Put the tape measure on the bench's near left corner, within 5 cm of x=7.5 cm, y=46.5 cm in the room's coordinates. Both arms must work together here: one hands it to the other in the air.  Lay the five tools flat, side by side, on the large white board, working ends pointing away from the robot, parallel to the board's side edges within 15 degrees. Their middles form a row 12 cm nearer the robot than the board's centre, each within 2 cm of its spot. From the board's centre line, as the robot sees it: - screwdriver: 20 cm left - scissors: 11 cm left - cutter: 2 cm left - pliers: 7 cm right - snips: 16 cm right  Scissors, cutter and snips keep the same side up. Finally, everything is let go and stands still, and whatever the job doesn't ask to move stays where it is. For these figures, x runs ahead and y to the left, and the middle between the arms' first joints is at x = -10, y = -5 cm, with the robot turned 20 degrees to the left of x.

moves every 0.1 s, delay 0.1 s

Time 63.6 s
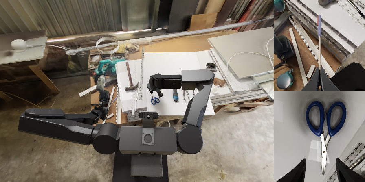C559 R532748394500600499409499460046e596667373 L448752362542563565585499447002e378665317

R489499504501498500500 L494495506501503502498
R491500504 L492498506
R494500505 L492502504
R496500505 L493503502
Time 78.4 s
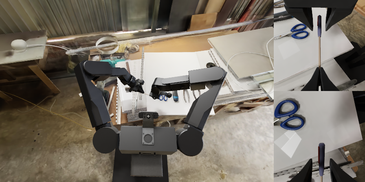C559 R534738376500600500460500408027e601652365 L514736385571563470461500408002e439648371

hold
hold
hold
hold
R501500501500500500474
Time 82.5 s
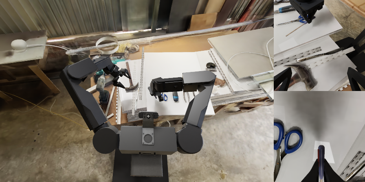C559 R535749387501600500404501472007e599670372 L485723398571563469459500409089e423647364

R492509512500517501494 L498501500
R492511511500515501494e491518506
R492507507500509501494e491508504
R494505506501504500494
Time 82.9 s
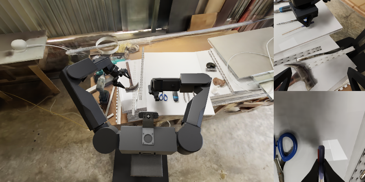C559 R534753390500600499400500494007e598678374 L484723398571563469460500408089e422647363

R495505506
R495508503500502500494
R495508503500502500494
R494505503
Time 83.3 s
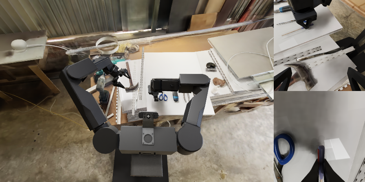C559 R534756391500600500400500498007e597681375 L484723398571563469460500408089e422647363

R495505503e493497502
R495505503e493495502
R497502504
R496498506
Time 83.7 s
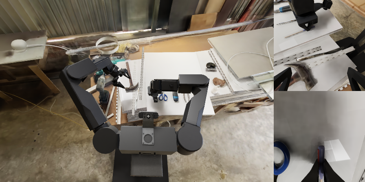C559 R534759390500600498400500499007e596682375 L484723398571563469460500408089e422647363

R496498507
R496498506
R497498506
R498498505
R498498504
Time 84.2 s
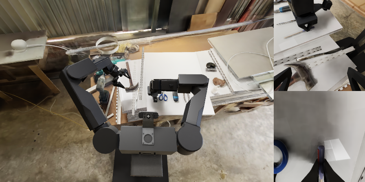C559 R533759391500600499400500499007e595682375 L484723398571563469460500408089e422647363

R498497503
R499498502
R500498501
R500498501
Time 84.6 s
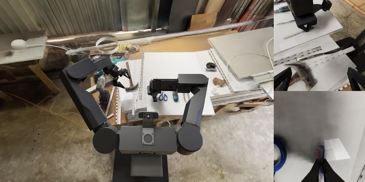C559 R533759392500600500400500499007e595681376 L484723398571563469460500408089e422647363

hold
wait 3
R500500500500501500515
R500500500500501500515
R499500499500500500513
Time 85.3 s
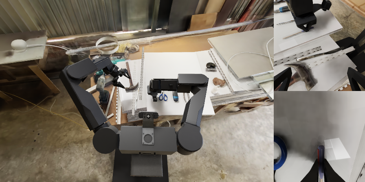C559 R533759392500600500400500499019e595681375 L484723398571563469460500408089e422647363

hold
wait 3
R500496499
R500491499
R500479500500500501517
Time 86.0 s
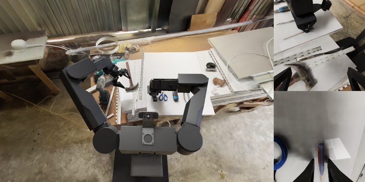C559 R533758392501600499400501499020e595679375 L484723398571563469460500408089e422647363

R501468501501500501517
R503461502502499501535e503458491
R506460500501499500527e504453488
R514460504503499498540
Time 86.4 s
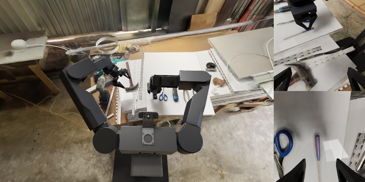C559 R532745392499600499400499499060e595669373 L484723398571563469460500408089e422647363

R515464501501500500528
R517468499501500500528
R515467500501500500514e509462481
R511475499501500499508e504467483
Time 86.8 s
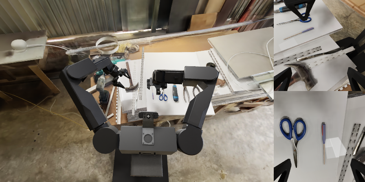C559 R536733392499600499400499499095e597657369 L484723398571563469460500408089e422647363

R511481502
R507493499
R506499499
R505499500
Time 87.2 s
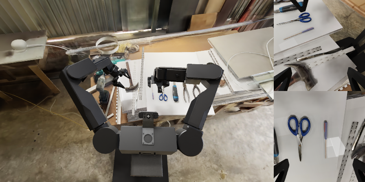C559 R538727393500600500400500499099e597649365 L484723398571563469460500408089e422647363

R505499499
R505499499
R505498499
R504499499
R502499499
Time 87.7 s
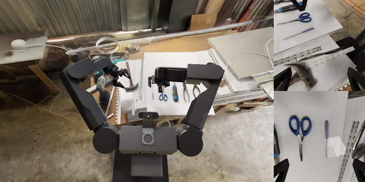C559 R539727393500600500400500500099e598649365 L484723398571563469460500408089e422647363

hold
hold
hold
hold
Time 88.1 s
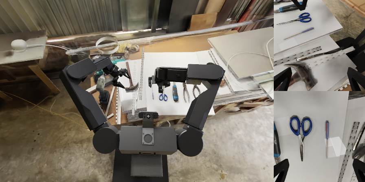C559 R539727392500600500400500500099e598649364 L484723398571563469460500408089e422647363

hold
hold
hold
hold
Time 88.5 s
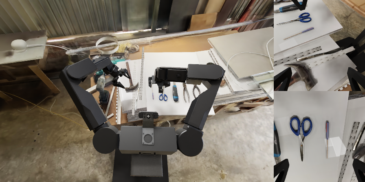C559 R539727392500600500400500500099e598649364 L484723398571563469460500408089e422647363

hold
hold
hold
hold
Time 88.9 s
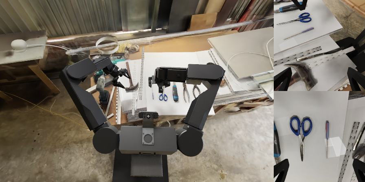C559 R539727392500600500400500500099e598649364 L484723398571563469460500408089e422647363

hold
hold
hold
hold
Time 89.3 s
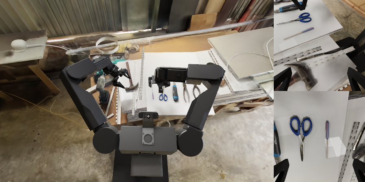C559 R539727392500600500400500500099e598649364 L484723398571563469460500408089e422647363

done
